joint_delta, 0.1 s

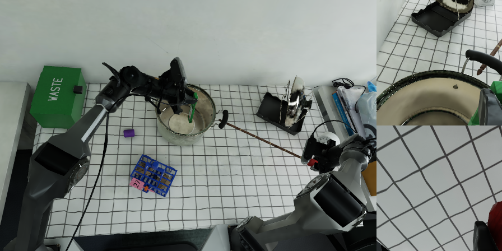R joints -53 97 -69 1 55 -115, 206 -586 131, 10 -16 -98, 85 -49 17, 30. L joints -31 129 -123 -59 57 70, 411 -142 243, 7 -88 -48, -99 -11 6, 20. Camera -1 12 864, 44 -19 -88, -10 -98 16

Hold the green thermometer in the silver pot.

R500500500500500500470 L486552439484499561480
